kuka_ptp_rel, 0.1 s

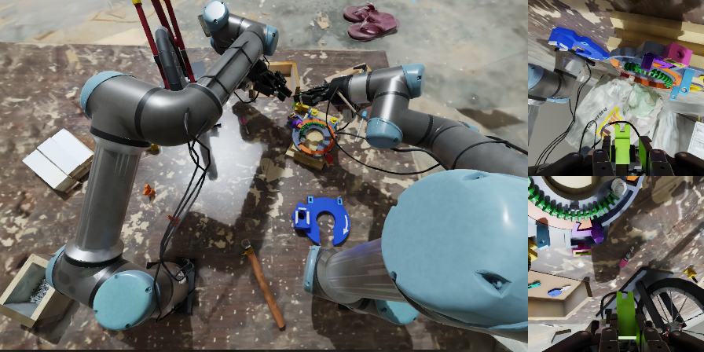R joints 73 -84 122 -139 -37 -52, 565 -120 223, 35 73 -59, -72 61 32, 20. L joints 67 -30 40 -28 -160 144, 592 -78 200, -67 -73 -11, 72 -62 -33, 33. Camera 82 12 780, 36 -3 -93, -1 -100 2

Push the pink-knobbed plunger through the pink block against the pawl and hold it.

R: GRIP(0.0)
L: PTP_REL {A1 0.05, A2 0.17, A3 -0.34, A4 0.21, A5 0.05, A6 0.04}
L: GRIP(33.7)
